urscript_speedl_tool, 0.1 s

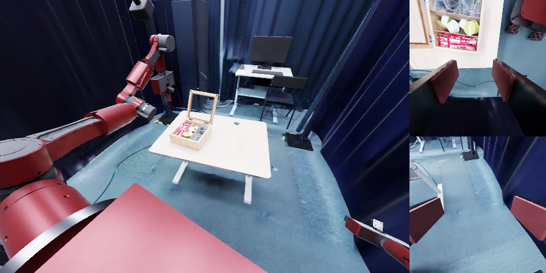R 682 688 230, 39 67 63, 85 0 -53, 92. L -224 352 773, 0 100 0, -29 0 -96, 47. Base. Head 31 39. Camera 674, 0 63 78, 100 0 0

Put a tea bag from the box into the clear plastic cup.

speedl(in_tool([0.000, 0.000, 0.000, 0.00, 0.00, 0.00]), a=5) # right
rq_move(1) # right
speedl(in_tool([0.000, 0.000, 0.000, 0.00, 0.00, 0.00]), a=5) # left
rq_move(125) # left
set_base([0.043, -0.021, -0.10])
set_head([0.00, 0.00])
